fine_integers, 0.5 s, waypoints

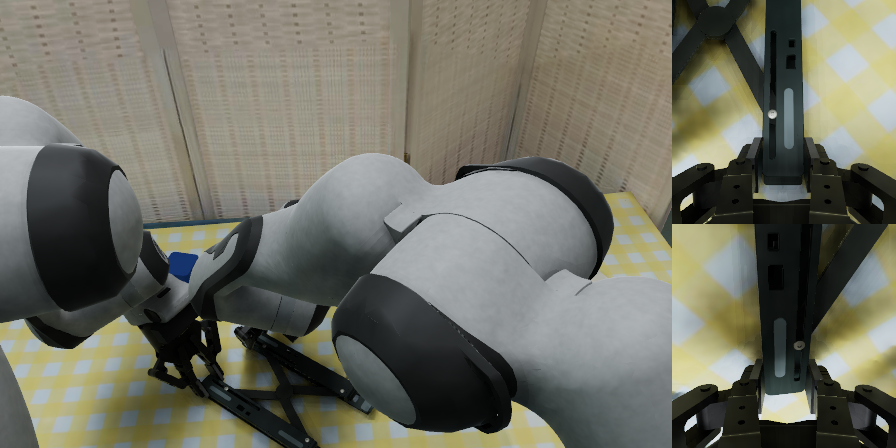R 569 159 31, 14 35 -93, -78 62 11, 27. L 483 236 32, -29 -37 -88, -78 62 0, 26. Camera -42 38 798, 76 -4 -65, -9 -100 -4
56867,15856,3114,-12051,25645,3724,2651,48343,23604,3207,11681,-24199,2875,2645

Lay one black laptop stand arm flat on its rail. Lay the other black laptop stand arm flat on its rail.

56789,15974,3081,-12097,25649,3701,4359,48533,23616,3192,11696,-24220,2899,4421
